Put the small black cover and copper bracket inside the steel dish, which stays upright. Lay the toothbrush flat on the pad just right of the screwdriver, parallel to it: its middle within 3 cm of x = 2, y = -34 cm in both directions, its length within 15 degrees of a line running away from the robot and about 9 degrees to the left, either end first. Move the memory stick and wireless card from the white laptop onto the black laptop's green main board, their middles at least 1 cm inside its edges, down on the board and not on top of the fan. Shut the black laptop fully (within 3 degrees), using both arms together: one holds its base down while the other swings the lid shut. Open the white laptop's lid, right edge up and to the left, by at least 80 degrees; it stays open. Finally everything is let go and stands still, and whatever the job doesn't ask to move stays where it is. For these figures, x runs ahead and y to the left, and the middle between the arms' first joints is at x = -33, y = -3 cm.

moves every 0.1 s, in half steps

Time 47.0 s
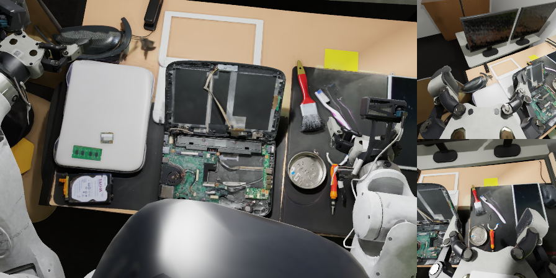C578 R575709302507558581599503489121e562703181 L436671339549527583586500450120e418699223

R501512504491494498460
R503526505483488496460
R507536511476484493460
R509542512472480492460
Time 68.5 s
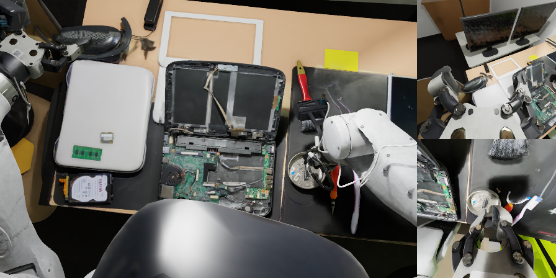C578 R561746285493600497597507522011e604657225 L436671339549527583586500450120e418699223

R514498517497464505500
R514498517499464504500
R514498517499464504500
R514498515497464505500
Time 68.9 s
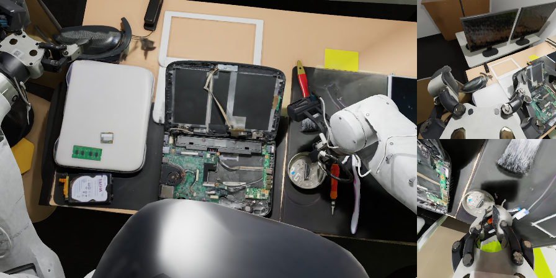C578 R563746288490599493587512548011e603655228 L436671339549527583586500450120e418699223

R514498517497466505500e491480523
R514498517497466505500e489480525
R516498519499464504500
R515498519499464504500
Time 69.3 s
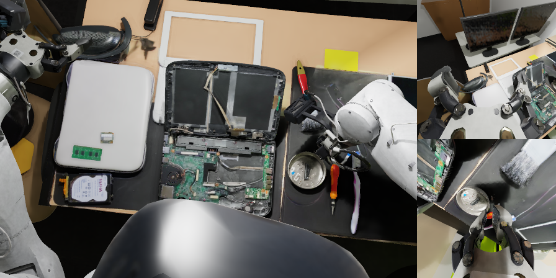C578 R565746291488599488570517570011e600653232 L436671339549527583586500450120e418699223

R509506512498480502500
R504510507500494500500
R502514502
R500516500500498500500
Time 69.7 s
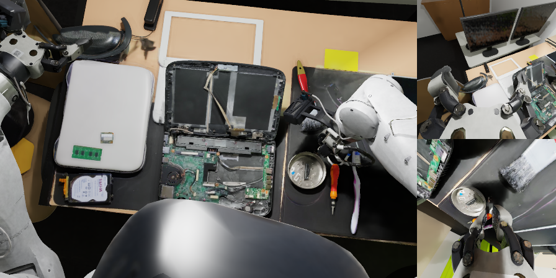C578 R566748293489599487565517574011e599654234 L436671339549527583586500450120e418699223

R500516502500496500500e494494510
R500514500e494492511
R504506501
hold
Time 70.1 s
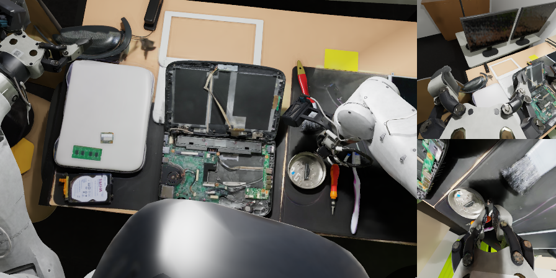C578 R566750292489599487564517575011e598653235 L436671339549527583586500450120e418699223

hold
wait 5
R500508502
R500516500
R500518498
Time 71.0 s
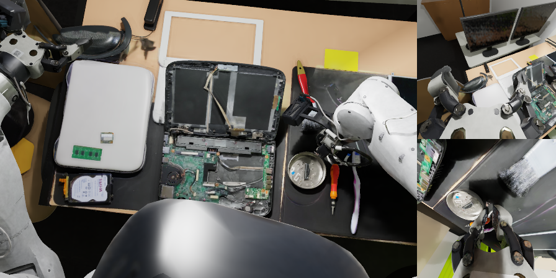C578 R566752293489599488564517575011e597654236 L436671339549527583586500450120e418699223

R499518494
R497516495
R499512494
R496506493
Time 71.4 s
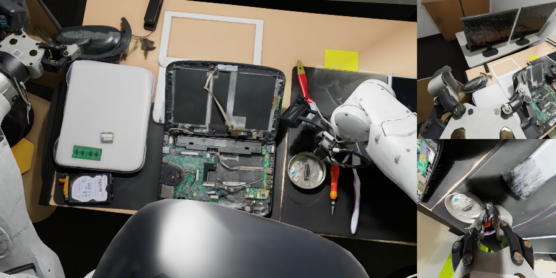C578 R565754293489599487564517575011e597655236 L436671339549527583586500450120e418699223

R494504491
R496504491
R501502494
R502502498
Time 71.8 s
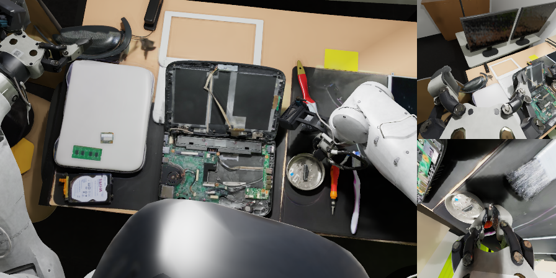C578 R565754292488599487564517575011e597655235 L436671339549527583586500450120e418699223

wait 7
R502504502
R505508503
R505508503
R502508502
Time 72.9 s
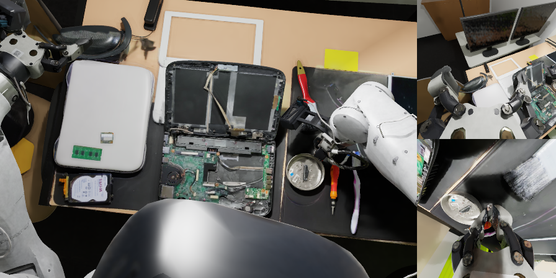C578 R566755292489599487564517575011e596655236 L436671339549527583586500450120e418699223

R500508502
R500508500
R500508500
R500506500
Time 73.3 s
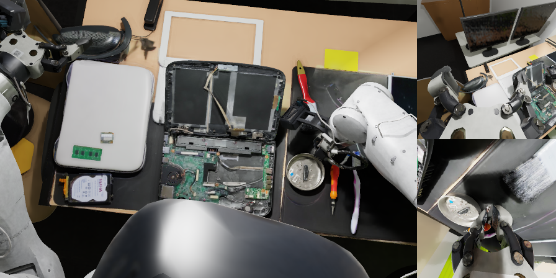C578 R566757292489599487564517575011e596656236 L436671339549527583586500450120e418699223

R498506500
R500500500
hold
hold
hold
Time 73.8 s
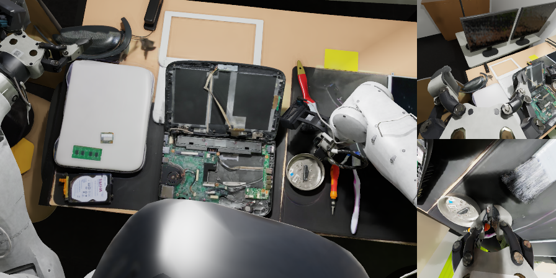C578 R566757293489599487564517575010e595656236 L436671339549527583586500450120e418699223

R500502500500500500490
R500502500500500500490
hold
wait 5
R500478500500502500497
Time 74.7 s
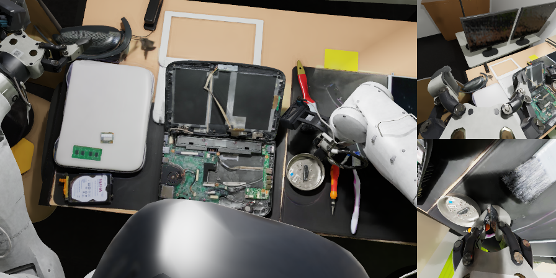C578 R566757292489599487564517575004e596656236 L436671339549527583586500450120e418699223

R500456500502506500497
R500444502505518497497
R498446500507528494497
R487464487507532492497
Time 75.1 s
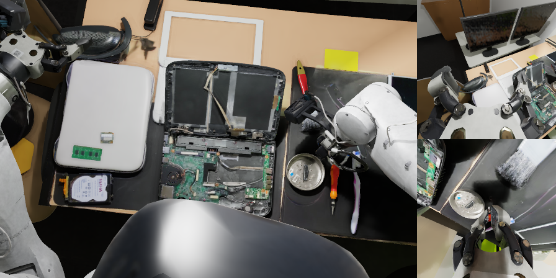C578 R566748292491599492576512564004e600652233 L436671339549527583586500450120e418699223

R477478479505534493497
R468490468503532493497
R466496467505532493497
R463498463505532493497
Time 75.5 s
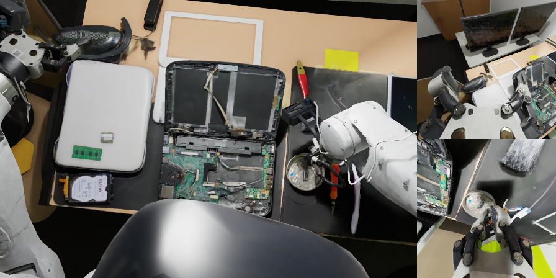C578 R561746287495600496589506545004e603652229 L436671339549527583586500450120e418699223

R464498465505532493497
R469510472503524495497
R477518480502516498497
R487518487502512498497
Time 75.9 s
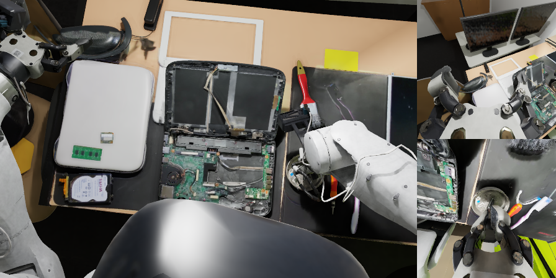C578 R555748281499600500596501528004e603654228 L436671339549527583586500450120e418699223

R492516493
R495516497
R498516500
R500516500
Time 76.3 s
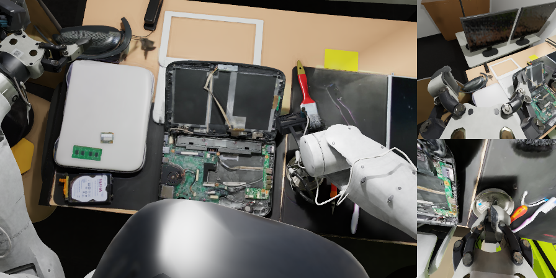C578 R554752280500600500597500525004e602656228 L436671339549527583586500450120e418699223

R500514500
R500514500
R498514500
R500508500
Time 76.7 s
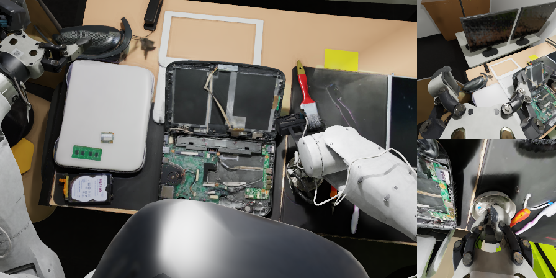C578 R554754280500600500597500525004e602657228 L436671339549527583586500450120e418699223

hold
hold
hold
R500498500500500500514 L498512492497506507460
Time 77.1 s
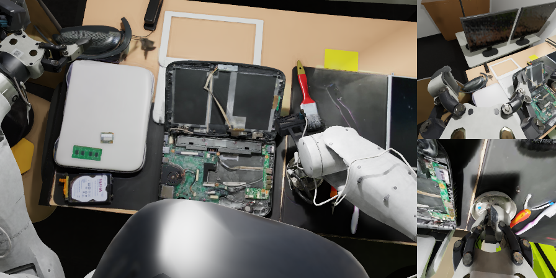C578 R554755280500600500597500525005e602657228 L436671339549527583586500449115e417699223

R500498500500500500510 L498524482493510514460
R500468500500500500507 L492540473488514521460
R498438500 L493546467487518523460
R499450506 L491532479491512516470
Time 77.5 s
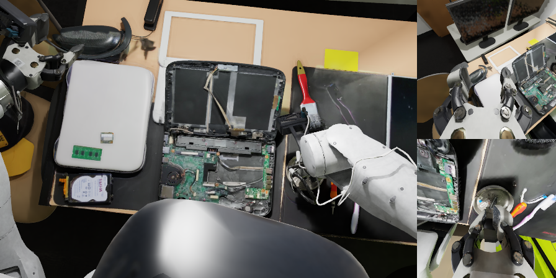C578 R554748280500600500597500526014e604655227 L435678334553539575580507440059e409697221

R492466493505510511486 L493534479492512518484e441480482
R487466476502520520486 L493544469489518523500e421470478
R485476470504524526495 L492556463486522528500
R483488471506524527500 L492558463486520528500
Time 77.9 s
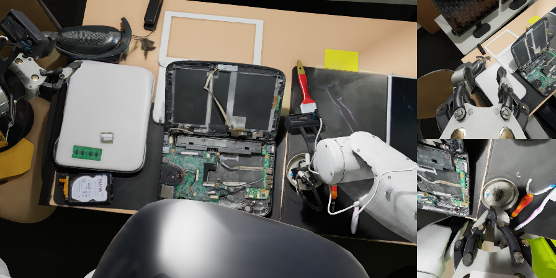C578 R551743276485599504598514513000e609654219 L434686328555553565569515430049e397692218

R484498465504526526500 L492554463486520528500e423454486
R482496467504526526500 L494554462486522528500e413442488
R482496467502526526500 L491556461484522528500
R484496467502526528500 L493556459484522528500
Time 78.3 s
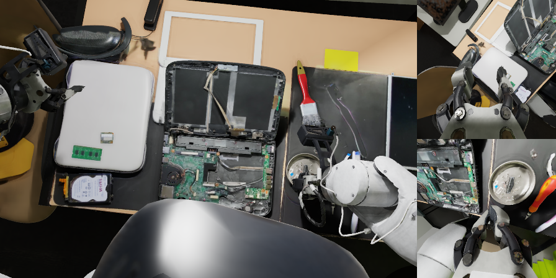C578 R547742270467594511594533495000e613656205 L433696320551569551554519418049e383682217

R484498465504524528500 L491554461486520528500e439442503
R484498465504526526500 L494552462485522526500e434432508
R482498463504526526500 L489556459484522528500
R484496465504524528500 L491554459486522528500
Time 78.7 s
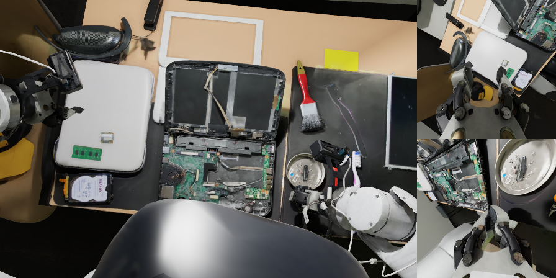C578 R544741265454586521585549482000e616655194 L431705313545581538540520410049e374673219

R484498463502524528500 L491552461486522528500e456438524
R486498464502526526500 L491552461486522528500e454428533
R484498465502526526500 L489554459484522530500
R484498463502526526500 L491554459486522528500
